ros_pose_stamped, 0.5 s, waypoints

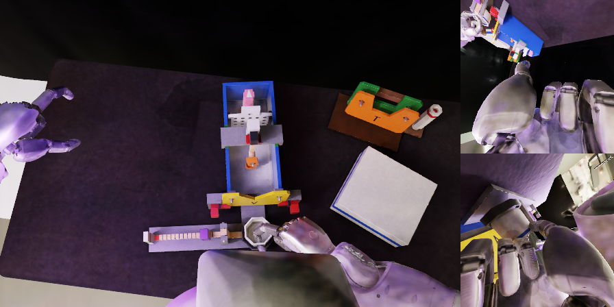R 255 -7 88, -11 81 -58, -98 -20 -9, 2, tips -50 -90 189, -44 -95 189, -28 -77 100, -9 -79 93, 10 -87 83. L 446 393 286, 34 -51 -79, 94 22 26, 79, tips -63 52 199, -61 144 199, -23 75 103, -3 77 97, 16 85 87. Camera 180 48 1045, 29 2 -96, 8 -100 0
right_pose: {position: {x: 0.2555, y: -0.0074, z: 0.0880}, orientation: {x: -0.703, y: 0.545, z: 0.327, w: 0.320}}
right_gripper: {position: 0.0016}
right_thumb: {thumb_x: -0.0501, thumb_y: -0.0899, thumb_z: 0.1890}
right_index: {index_x: -0.0445, index_y: -0.0951, index_z: 0.1886}
right_middle: {middle_x: -0.0277, middle_y: -0.0767, middle_z: 0.0997}
right_ring: {ring_x: -0.0088, ring_y: -0.0791, ring_z: 0.0930}
right_little: {little_x: 0.0095, little_y: -0.0869, little_z: 0.0828}
left_pose: {position: {x: 0.4458, y: 0.3935, z: 0.2856}, orientation: {x: 0.617, y: 0.717, z: -0.085, w: 0.313}}
left_gripper: {position: 0.0794}
left_thumb: {thumb_x: -0.0630, thumb_y: 0.0519, thumb_z: 0.1988}
left_index: {index_x: -0.0614, index_y: 0.1442, index_z: 0.1995}
left_middle: {middle_x: -0.0226, middle_y: 0.0754, middle_z: 0.1028}
left_ring: {ring_x: -0.0029, ring_y: 0.0772, ring_z: 0.0970}
left_little: {little_x: 0.0157, little_y: 0.0847, little_z: 0.0871}

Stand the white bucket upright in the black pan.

right_pose: {position: {x: 0.2543, y: -0.0070, z: 0.0814}, orientation: {x: -0.701, y: 0.543, z: 0.330, w: 0.323}}
right_gripper: {position: 0.0000}
right_thumb: {thumb_x: -0.0505, thumb_y: -0.0890, thumb_z: 0.1897}
right_index: {index_x: -0.0445, index_y: -0.0952, index_z: 0.1886}
left_pose: {position: {x: 0.4459, y: 0.3934, z: 0.2855}, orientation: {x: 0.617, y: 0.717, z: -0.085, w: 0.313}}
left_gripper: {position: 0.0822}
left_thumb: {thumb_x: -0.0627, thumb_y: 0.0527, thumb_z: 0.1989}
left_index: {index_x: -0.0611, index_y: 0.1435, index_z: 0.1996}
left_ring: {ring_x: -0.0030, ring_y: 0.0773, ring_z: 0.0969}
